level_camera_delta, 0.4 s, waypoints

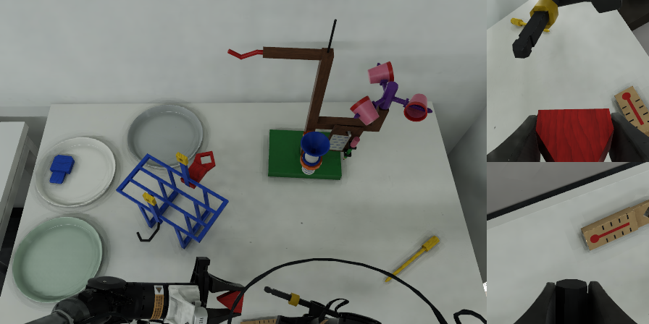R 112 797 118, -15 97 21, -93 -21 29, 16. L -17 789 171, 90 42 10, -14 50 -85, 37. Camera 912, 0 87 50, 100 0 0

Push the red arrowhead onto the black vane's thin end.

R516501502509478486485 L520477498496502486489
